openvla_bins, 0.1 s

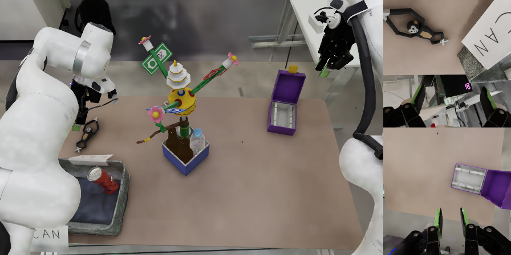R 410 -181 864, -24 70 67, -10 -71 70, 33. L -404 -15 942, -41 80 44, 41 59 -70, 88. Camera 952, 0 -51 -86

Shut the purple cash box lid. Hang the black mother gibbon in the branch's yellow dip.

127 124 136 132 135 130 96 131 127 138 133 121 130 255
